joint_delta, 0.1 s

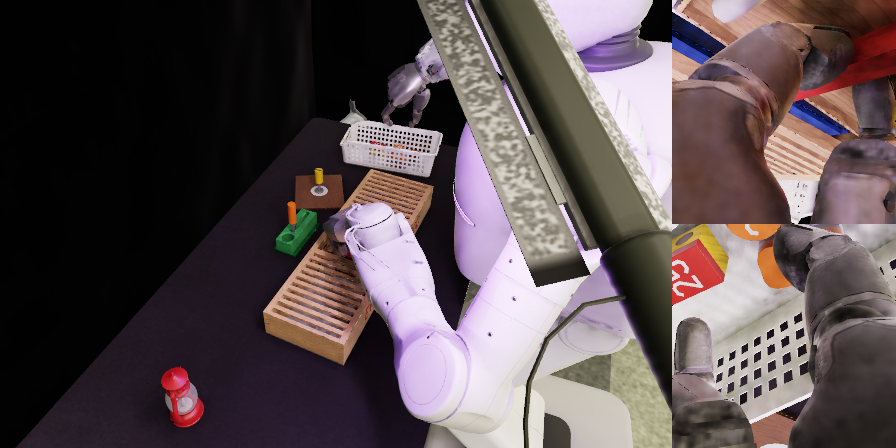R joints 50 -84 27 98 -132 12 15, 407 -431 114, 6 -23 -97, -97 -26 1, 43, tips -52 -68 201, -49 -121 201, -26 -77 96, -5 -81 91, 14 -87 80. L joints 28 -39 35 110 -125 20 -19, 352 7 55, -4 -36 -93, 98 -20 3, 8, tips -38 88 191, -38 103 191, -22 72 103, -2 75 100, 16 82 88. Camera 82 756 804, 30 -69 -66, -91 -40 1

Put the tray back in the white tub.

R500500500500500500500503t500500500i500500500 L500500501503502504497492t500500500l500500500
